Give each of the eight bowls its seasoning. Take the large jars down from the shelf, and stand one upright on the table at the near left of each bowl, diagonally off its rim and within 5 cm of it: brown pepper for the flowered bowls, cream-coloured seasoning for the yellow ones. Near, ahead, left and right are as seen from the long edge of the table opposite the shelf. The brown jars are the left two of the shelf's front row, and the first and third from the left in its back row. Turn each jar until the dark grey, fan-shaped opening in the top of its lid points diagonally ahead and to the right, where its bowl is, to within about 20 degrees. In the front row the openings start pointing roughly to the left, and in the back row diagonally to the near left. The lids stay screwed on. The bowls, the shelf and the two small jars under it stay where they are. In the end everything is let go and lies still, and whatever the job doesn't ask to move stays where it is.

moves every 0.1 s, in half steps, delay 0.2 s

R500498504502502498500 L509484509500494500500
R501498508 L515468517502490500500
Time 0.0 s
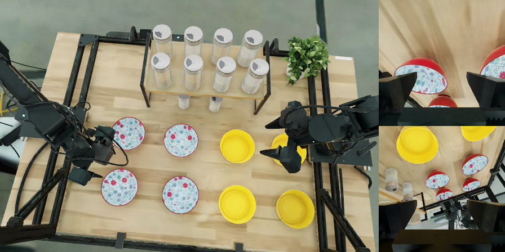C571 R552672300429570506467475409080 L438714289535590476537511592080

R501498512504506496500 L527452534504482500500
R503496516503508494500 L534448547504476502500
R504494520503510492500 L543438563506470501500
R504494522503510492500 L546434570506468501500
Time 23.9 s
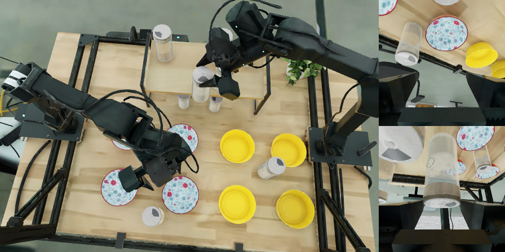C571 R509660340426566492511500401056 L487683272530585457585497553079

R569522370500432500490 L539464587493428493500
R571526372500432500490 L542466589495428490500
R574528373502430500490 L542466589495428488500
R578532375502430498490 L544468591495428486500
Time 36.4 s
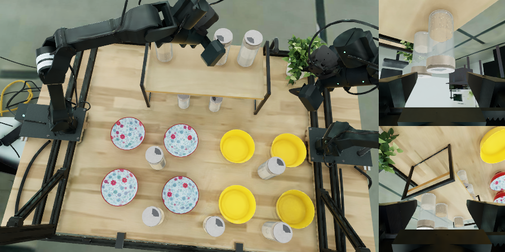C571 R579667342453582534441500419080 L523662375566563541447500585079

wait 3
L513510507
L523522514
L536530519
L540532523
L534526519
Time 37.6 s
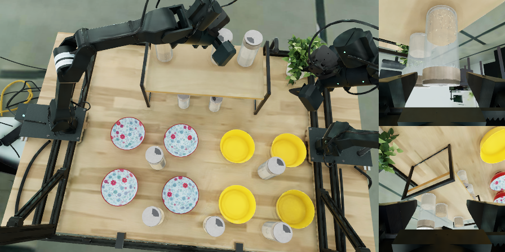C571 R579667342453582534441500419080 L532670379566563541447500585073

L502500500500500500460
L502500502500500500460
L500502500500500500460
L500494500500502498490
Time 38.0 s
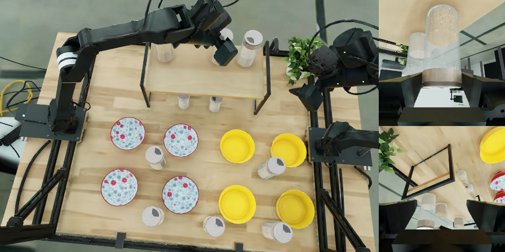C571 R579667342453582534441500419080 L533671380566563541447500585056

L500490500
L500480500502506500490
L502468500502510498490
L500466498502512498490
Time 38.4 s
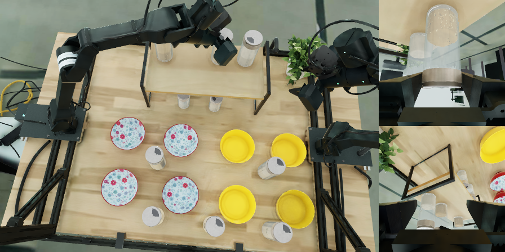C571 R579667342453582534441500419080 L533670380566564539449500586056

L500468500500510498490
L500482498500506500490
L500492500
hold
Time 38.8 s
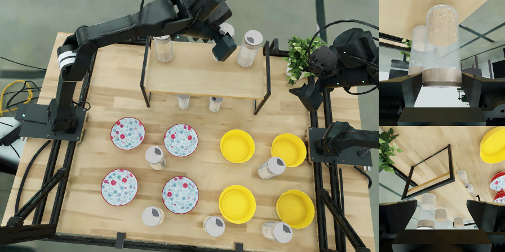C571 R579667342453582534441500419080 L533665380569563535454501589056

L500496502
L500496502
L500494500
hold
R496500502 L491492483500510500490
R496500504498504498500 L483488465502520500490
R493498509498506498500 L469486444502530500490
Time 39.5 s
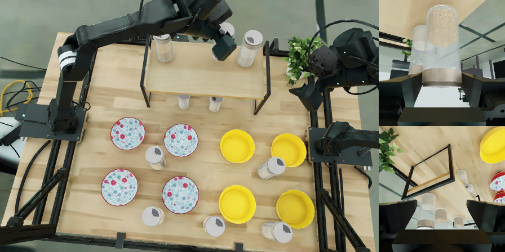C571 R579667342453582534441500419080 L533665380569563535455500589056

R491496511498508500500 L460488433502538500490
R487496515498510498500 L447488418500546502490
R485494517498512498500 L440488407502552502490
R483494517498514498500 L431494395502556500490
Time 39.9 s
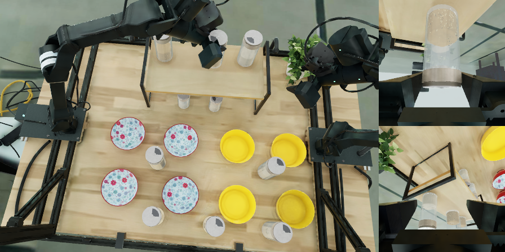C571 R577666343456583535437499422080 L526662368575563519476500597056

R483494517498514498500 L424498390502560500490
R482494520498516498500 L418504383502564502490
R482494522498516498500 L412504381502566502490
R480494522496518500500 L409510379502568502490
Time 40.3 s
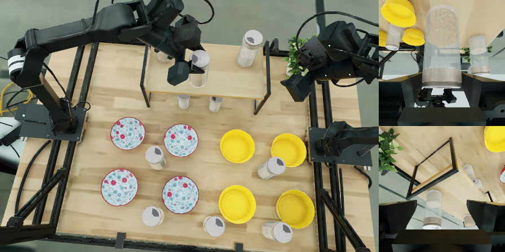C571 R574665347460584538430499428080 L512660347577563488516500599056

R480494522496518498500 L408514381500568502490
R478496524498518498500 L406520384500568502490
R476496524498518498500 L406522386500570500490
R476494524498520500500 L404524388500570500490
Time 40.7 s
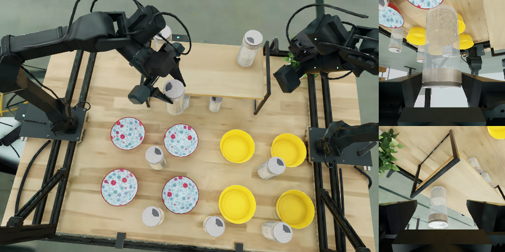C571 R570664352466585540422499437080 L493661323563563455559500581056

R478494524498520500500 L404524388500570500490
R478496524498520498500 L402528390500572500490
R478496524498520498500 L401532394500572502490
R478496522498520500500 L399536398502574502490
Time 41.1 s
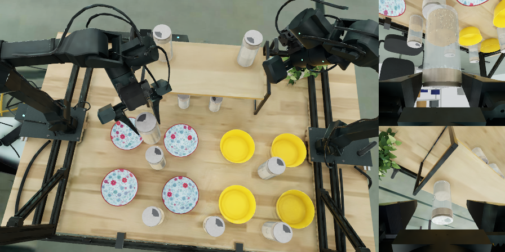C571 R566664356472586543415499447080 L476664303538563432587500549056

R478498522498518500500 L399538400500574500490
R480498522498518500500 L400542404500572502490
R482496522500518500500 L402544408500570502490
R482498520500516500500 L407546418500568502490
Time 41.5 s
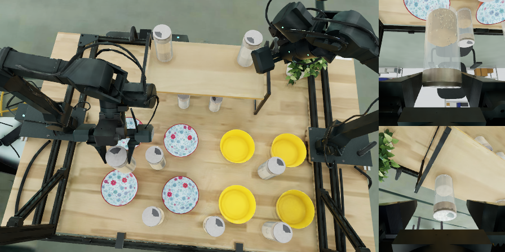C571 R561663361479586546409499459080 L456670283500563423600499499056

R482498520500516500500 L409548423500564500490
R485500517500514500500 L420550435500558500490
R487500517500514500500 L429550440500554502490
R489500517500512500500 L442550453500546502490
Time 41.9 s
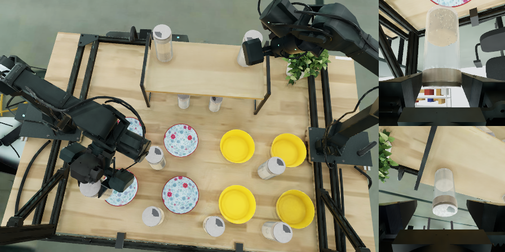C571 R557663365485587548404500471080 L435680264461563433586499449056

R491500515500510500500 L451548462500540500490
R493500513500508500500 L472544478500528500490
R495500508500506500500 L491542489502520500490
R497500506 L500524496502508500490
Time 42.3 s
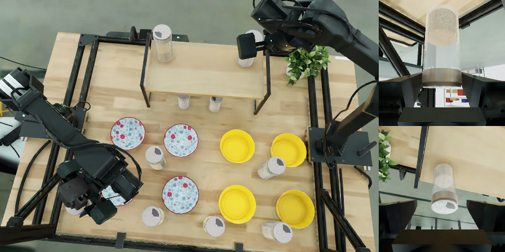C571 R555663368489587549402500479080 L424690255442563448566499425056

L498508500
hold
hold
hold
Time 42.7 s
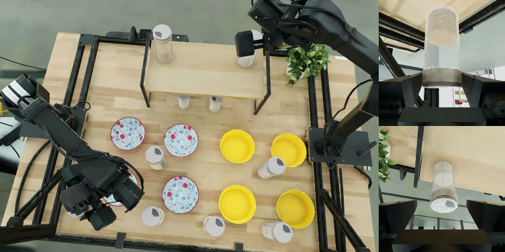C571 R554663369490587549402500481080 L424694254440564452561499421056

hold
R499512512 L500514500500506502490
R494522525 L500528500500512502490
R493532539 L500540500500516500490
R490534543 L500544502500518498490
R493530537 L500540502500516500490
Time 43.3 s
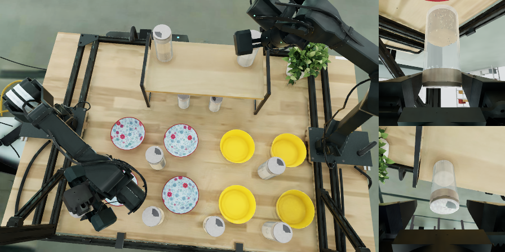C571 R554666373490587549402500481080 L424698255437563455557500418056

R494524529 L500532502500512500490
R498514518502500500460 L500522500500508500490
R497508510502500500460 L500516500502506500490
R498504504500500500460 L500510500500504500524
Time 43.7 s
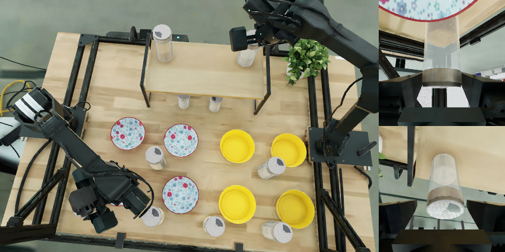C571 R553672380490587549402500481074 L424705255433563461549499413056

R500502502500500500460 L502506500500502500524
R500502500500500500460 L500502500500502500521
R500502500500500500460 L500502500502500500505
R500496500 L502496504502496500500
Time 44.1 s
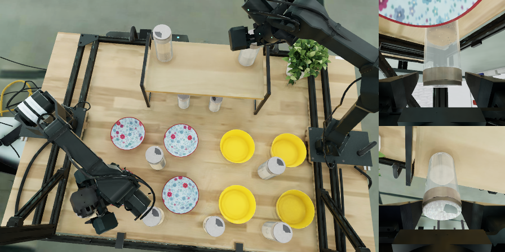C571 R552672380490586550402499481055 L424706255432563463547499412075

R500492500500496500490 L504488504500492500500
R502480500500492500490 L510476505500486500500
R500472500500490500490 L515468507500480500500
R500468500502490500490 L515468509500478500500
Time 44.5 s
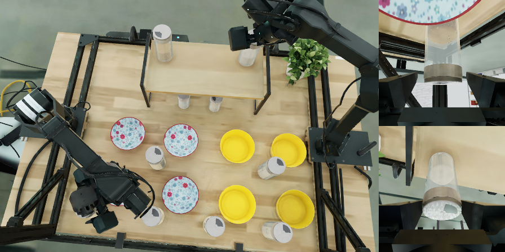C571 R552672380489587549402500479055 L424705255433563461550499413079

R500472500502490500490 L513470507500480502500
R500482500502494500490 L508484503500490502500
R500492500 L502496500
hold
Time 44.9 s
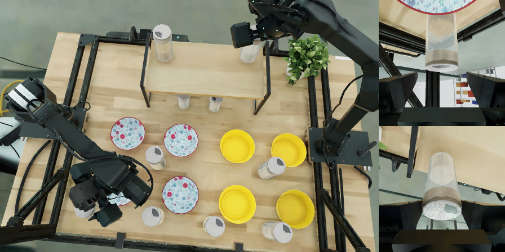C571 R552667380486586548404500473055 L427698256439563452561499421079

hold
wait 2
R495496492500492500490 L511494513504488498500
R491492487500484502490 L522486524504476496500
R486490475500470500490 L537478539508460495500
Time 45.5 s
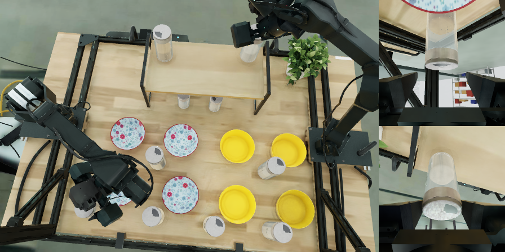C571 R552666380486587548404500472055 L427698257439563452562499421079

R483488467500464500490 L542474549508452495500
R478486458502456500490 L549468560510440495500
R476488454502450500490 L554466568512432495500
R473488446502444498490 L559464575512424497500
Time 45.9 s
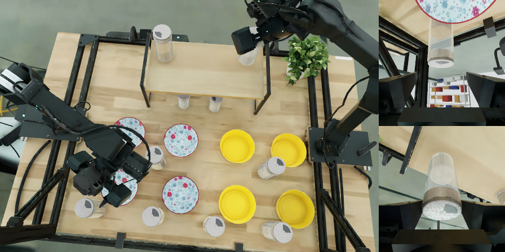C571 R549664375476587544412499453055 L434693265457567440581500442079

R471490442502440498490 L559464579512422499500
R472492434502434498490 L557464583510420501500
R474494430502432500490 L556464588510418503500
R471500424502430500490 L556464592508418505500
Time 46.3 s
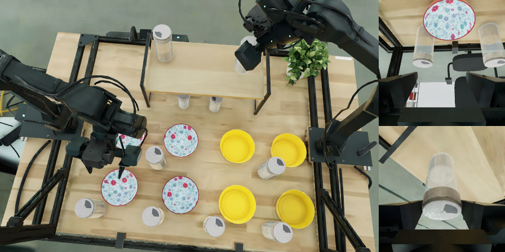C571 R544662364461586532437500423055 L446686279492574433600501490079

R471504422502428500490 L554462592508418505500
R475508420502426498490 L552462594506418505500
R475512418502424498490 L550464596507418507500
R475516416502426500490 L547466600505416508500
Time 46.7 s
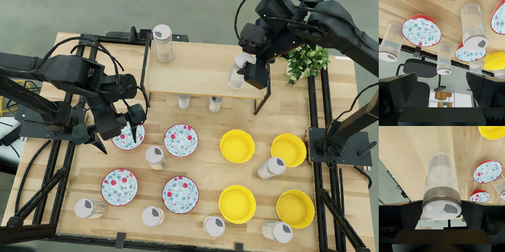C571 R538662352451586513474500403055 L455679295523578441592503539079

R477522414502426500490 L545466601503418508500
R479530413502428500490 L541468601501416508500
R481534415500428500490 L541468601501416508500
R481540417500430500490 L537472601501418508500
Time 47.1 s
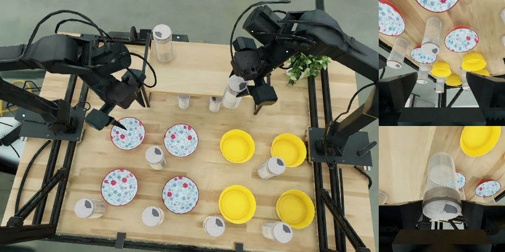C571 R533666333452586484532500405055 L467671316548582469549505587079

R483542417502432500490 L535472601499418506500
R483546419502436500490 L530476598498416504500
R485550421502438500490 L526478598498416504500
R486552427500442500490 L522484594498416504500
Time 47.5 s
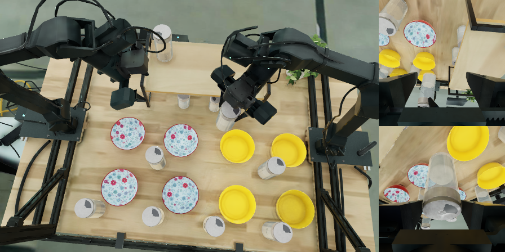C571 R529674316465586464572500431055 L474666336553585499494505600079

R488554429500446500490 L518486593500416504500
R490550435500452500490 L515492585502420502500
R493548440502456500490 L511492583502422500500
R494546450500464500490 L508498572504430500500
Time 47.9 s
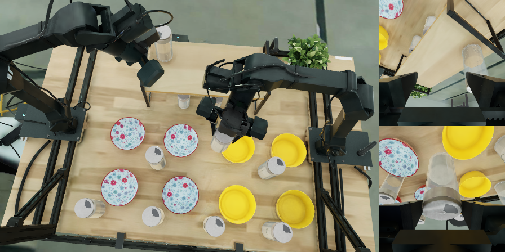C571 R526684301482586453593500464055 L479663355542586528440504580079

R496544456500468500490 L503498562504436500500
R499536466500476500490 L502502548504450500500
R502530474500480500490 L499502540504460500500
R501516486500488500490 L500504522502480502500
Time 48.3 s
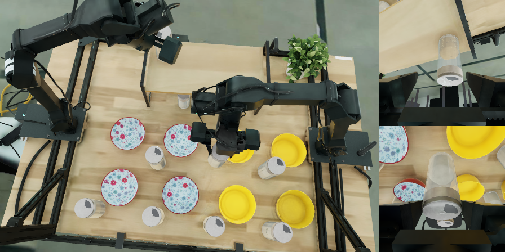C571 R526693291494586450599500488055 L481662369524585547410501544079

R500506496 L501502508500492500500
hold
hold
hold
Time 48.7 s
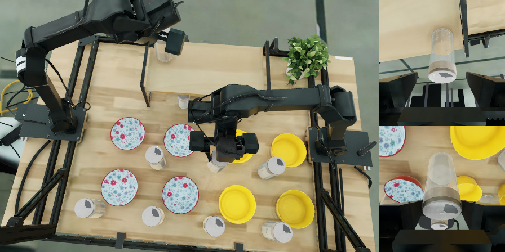C571 R526696289497586449600500495055 L481663373517584551405500531079

hold
R502514500500496500490 L503510512
R502526500500490500490 L510522525
R500540500500484500490 L513532537
R500544500500482500490 L516536541
R500538500500484500490 L513530535
